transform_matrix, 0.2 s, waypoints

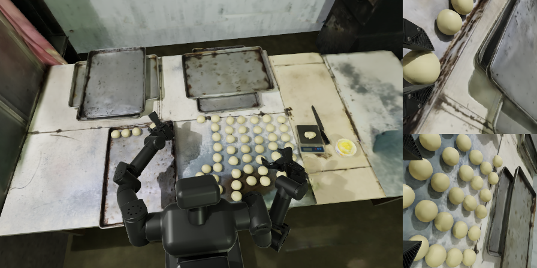R 378 -438 139, 76 31 -57, 38 -92 0, 108. L 667 249 73, 61 44 -67, 58 -81 0, 53. Camera -122 -14 1347, 48 -3 -88, -9 -100 -1
right matrix: 0.525 0.384 0.760 0.378 0.221 -0.923 0.314 -0.438 0.822 0.003 -0.570 0.139; gripper: 0.108
left matrix: 0.539 0.585 0.606 0.667 0.390 -0.811 0.435 0.249 0.746 0.002 -0.666 0.073; gripper: 0.053

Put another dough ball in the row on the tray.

left matrix: 0.504 0.664 0.552 0.671 0.443 -0.748 0.494 0.300 0.741 -0.004 -0.672 0.053; gripper: 0.051
